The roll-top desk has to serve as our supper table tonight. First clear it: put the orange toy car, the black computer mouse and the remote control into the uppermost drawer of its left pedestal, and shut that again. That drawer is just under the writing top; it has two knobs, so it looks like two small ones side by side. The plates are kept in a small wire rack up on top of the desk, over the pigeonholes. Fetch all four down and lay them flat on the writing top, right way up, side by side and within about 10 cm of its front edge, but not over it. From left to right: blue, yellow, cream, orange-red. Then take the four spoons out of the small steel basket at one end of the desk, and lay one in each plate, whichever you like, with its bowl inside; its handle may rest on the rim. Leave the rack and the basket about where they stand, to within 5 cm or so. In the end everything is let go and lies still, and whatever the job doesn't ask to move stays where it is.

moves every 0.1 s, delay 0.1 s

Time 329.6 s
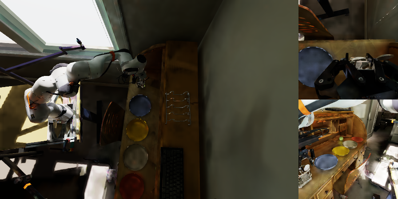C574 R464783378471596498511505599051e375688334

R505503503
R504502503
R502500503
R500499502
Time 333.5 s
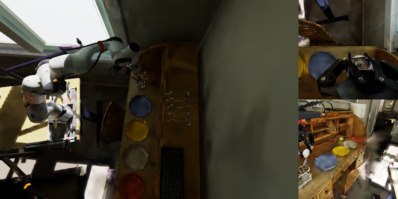C574 R455754380471596499511504599038e365672332

R502501499
R502501500
hold
hold
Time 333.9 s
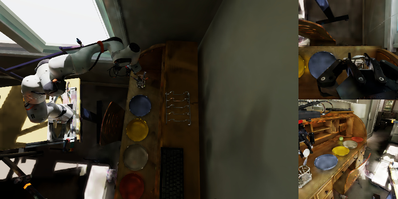C574 R455754379471596499511504599038e365672331

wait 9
R504491495498502498490
R506480489496504495490
R509490479492508489490
R509502471489511485490
R506515466487512483490
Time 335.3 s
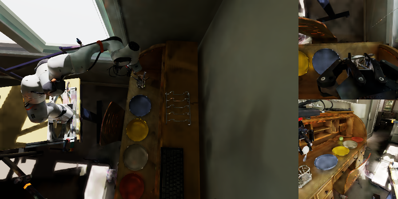C574 R461752375480598495517509598038e363670332

R501524462486513483490
R499527460486513483490
R497527459486513482490
R497526459487513481490
